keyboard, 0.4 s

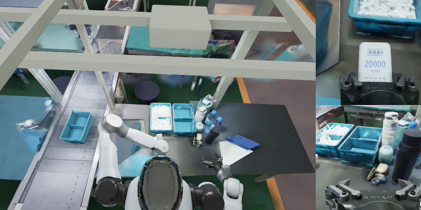R 364 1174 372, -19 55 81, 97 1 23, 102. L 20 1306 488, -3 92 40, 100 0 8, 74. Camera 1361, 1 83 56, 100 -1 0

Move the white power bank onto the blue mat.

L> d22 f19 s2 q1 x41
